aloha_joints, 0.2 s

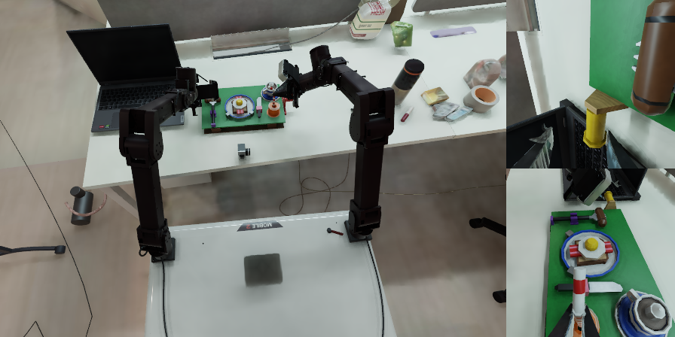R joints 6 123 103 -41 -54 -59, 481 -106 139, 17 84 -51, 98 -19 2, 7. L joints -14 126 93 -6 -11 84, 591 200 75, 76 -1 -65, -65 1 -76, 45. Camera -198 31 886, 46 -3 -89, -10 -100 -2
[-0.248, 2.204, 1.618, -0.105, -0.196, 1.462, 0.51, 0.106, 2.149, 1.795, -0.709, -0.947, -1.034, 0.08]

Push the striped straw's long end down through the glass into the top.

[-0.248, 2.204, 1.618, -0.105, -0.196, 1.462, 0.50, 0.105, 2.166, 1.779, -0.688, -0.931, -1.042, 0.00]
